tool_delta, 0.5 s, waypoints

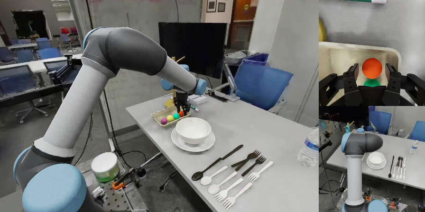R 114 542 866, 0 100 0, 54 0 -84, 50. Camera 575, -3 49 87, 100 5 0

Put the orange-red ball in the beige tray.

R488508438500500500501
